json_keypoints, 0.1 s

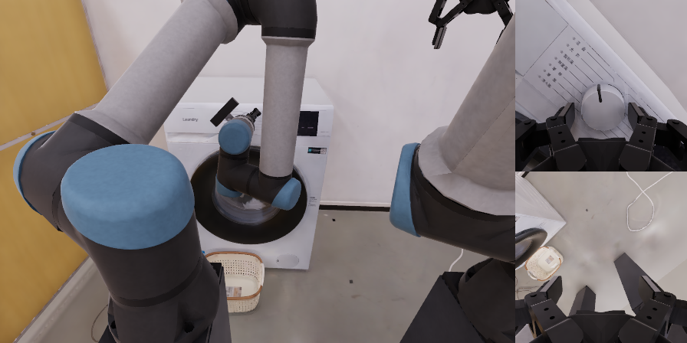R 337 -257 1063, 2 -1 -100, -67 -74 -1, 85. L 605 190 804, 97 0 -24, 17 -71 69, 61. Camera -211 109 1114, 85 4 -52, 5 -100 0
{"right": {"points": [334.6, -255.7, 1183.2, 372.8, -218.5, 1063.5, 302.1, -296.0, 1062.9]}, "left": {"points": [488.1, 189.3, 832.8, 611.6, 161.0, 831.9, 597.6, 218.5, 776.1]}}

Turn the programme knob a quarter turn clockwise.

{"right": {"points": [334.6, -255.7, 1183.1, 372.7, -218.5, 1063.5, 302.0, -296.0, 1062.9]}, "left": {"points": [489.0, 188.5, 832.9, 610.9, 166.8, 825.4, 600.1, 210.9, 782.6]}}
